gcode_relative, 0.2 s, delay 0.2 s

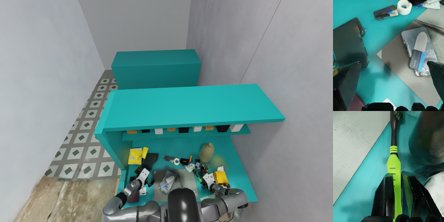R 208 -223 15, 53 35 -77, 55 -84 0, 12. L 231 167 152, 52 -52 -68, -70 -71 1, 81. Camera -60 63 1131, 67 -4 -74, -6 -100 -1

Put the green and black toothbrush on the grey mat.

T1 G91 G1 X0.2 Y-1.1 Z16.2 A0.0 B0.0 C0.0 S0.0
T2 G91 G1 X0.0 Y0.0 Z0.0 A0.0 B0.0 C0.0 S81.4
